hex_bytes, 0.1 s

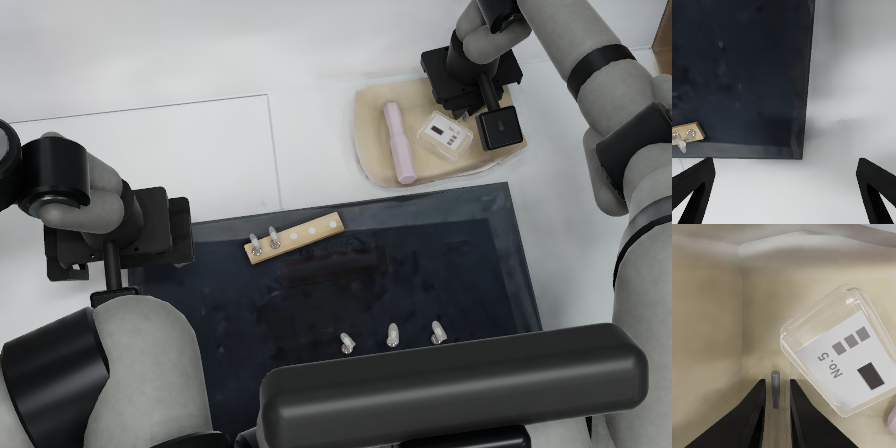R 153 1048 661, 0 100 -1, -96 -1 -28, 15. L -204 932 408, 1 100 1, -99 1 -15, 89. Camera 1060, 0 90 44, 100 0 0

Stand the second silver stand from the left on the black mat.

7FE80D7FE7F5800800D5880080080080080080001E
